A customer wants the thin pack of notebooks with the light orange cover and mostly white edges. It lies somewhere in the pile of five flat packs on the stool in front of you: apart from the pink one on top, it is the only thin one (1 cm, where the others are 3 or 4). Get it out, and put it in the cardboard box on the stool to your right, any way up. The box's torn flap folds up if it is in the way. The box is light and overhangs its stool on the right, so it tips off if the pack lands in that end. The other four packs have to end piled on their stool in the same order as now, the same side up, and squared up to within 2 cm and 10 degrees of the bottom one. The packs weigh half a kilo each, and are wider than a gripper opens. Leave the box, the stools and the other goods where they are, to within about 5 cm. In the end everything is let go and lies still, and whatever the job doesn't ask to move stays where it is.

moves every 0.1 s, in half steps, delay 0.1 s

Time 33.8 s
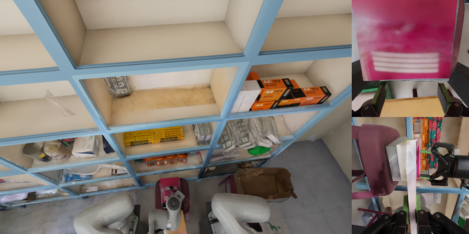C556 R504863258495516599498401516012e561745204 L498866305498599514599500512088e471729210

R502484506512496499490
R498494506508496500490
R496502506506496500490
R496506506
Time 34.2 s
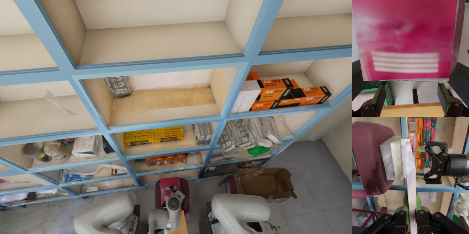C556 R505860258494511599498401511012e563746204 L498866305498599514599500512088e471729210

R496506504
R496506502
hold
hold
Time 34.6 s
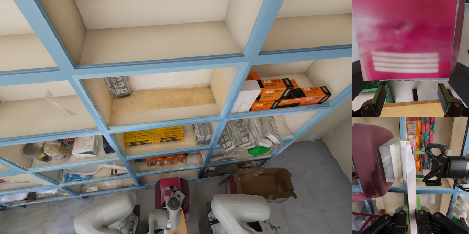C556 R504861259493510599498401510012e564748204 L498866305498599514599500512088e471729210

hold
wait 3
R504496492 L498500494500496500500
R505494486 L499502486500490500500
R505492478 L497502480498488500500
